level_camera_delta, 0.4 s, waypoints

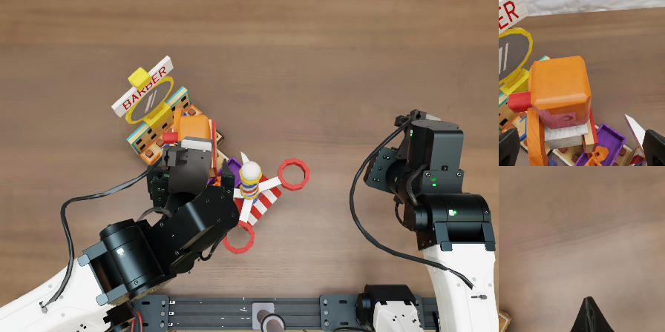R 242 696 226, -1 82 57, 95 18 -25, 0. L -76 646 203, 9 54 84, 99 1 -11, 81. Camera 896, 1 96 29, 100 -1 0

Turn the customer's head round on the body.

R500500500 L487508511505481498501
